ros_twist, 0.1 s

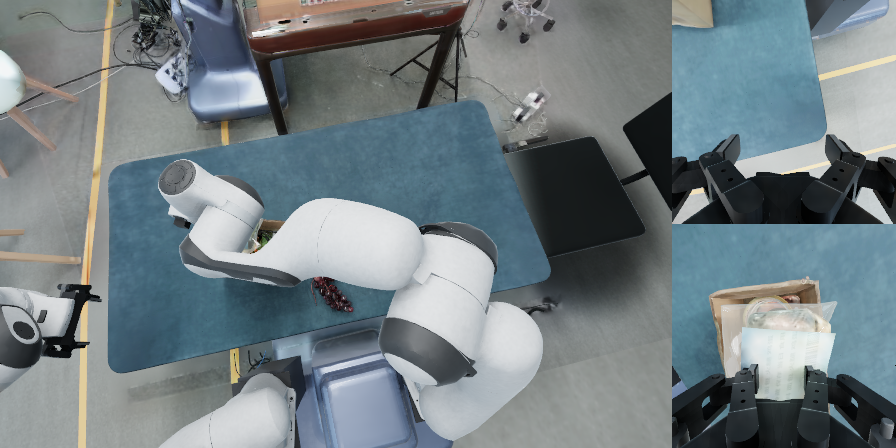R 450 222 212, 0 1 -100, 92 -39 0, 38. L 279 541 287, -4 1 -100, -97 23 4, 85. Camera 160 0 1022, 30 -6 -95, -20 -98 0

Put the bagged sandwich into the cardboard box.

right_twist: {linear: {x: -0.006, y: 0.029, z: -0.001}, angular: {x: -0.01, y: 0.00, z: 0.18}}
right_gripper: {position: 0.000}
left_twist: {linear: {x: 0.000, y: 0.000, z: 0.000}, angular: {x: 0.00, y: 0.00, z: 0.00}}
left_gripper: {position: 0.085}
